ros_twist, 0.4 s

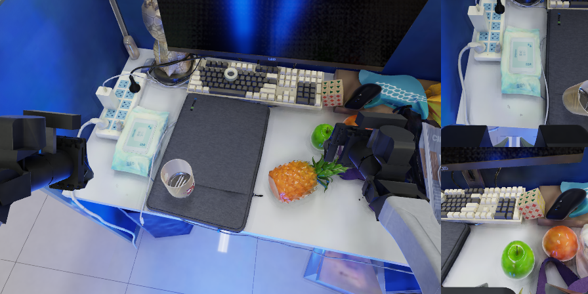R 562 -238 113, 85 21 -49, 17 -98 -13, 74. L 336 331 194, 60 3 -80, 6 -100 1, 14. Camera 159 -20 763, 47 12 -88, 20 -98 -2

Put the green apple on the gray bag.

right_twist: {linear: {x: 0.001, y: -0.002, z: 0.001}, angular: {x: 0.00, y: 0.00, z: 0.00}}
right_gripper: {position: 0.074}
left_twist: {linear: {x: 0.001, y: -0.001, z: 0.000}, angular: {x: -0.01, y: 0.00, z: 0.01}}
left_gripper: {position: 0.014}
